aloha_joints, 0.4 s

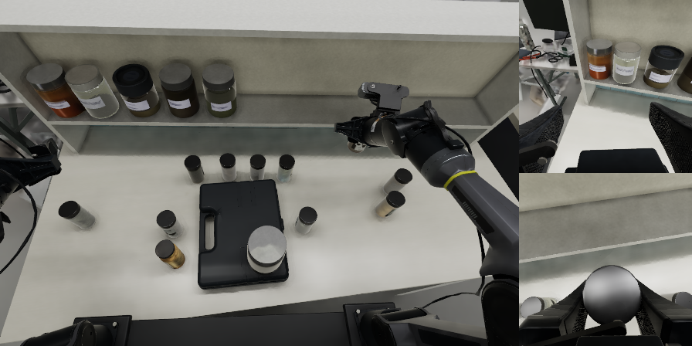R joints 2 86 -65 -19 38 27, 402 -301 227, 63 -13 -77, -18 -98 2, 42. L joints 15 52 -40 -4 17 4, 298 375 309, 88 22 -41, 25 -97 1, 96. Camera 14 -21 694, 51 -5 -86, -5 -100 3
[0.269, 0.909, -0.702, -0.062, 0.304, 0.069, 0.97, 0.036, 1.503, -1.143, -0.324, 0.664, 0.464, 0.42]

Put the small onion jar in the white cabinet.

[0.269, 0.909, -0.702, -0.062, 0.304, 0.069, 0.97, -0.036, 1.730, -1.443, -0.228, 0.719, 0.359, 0.00]
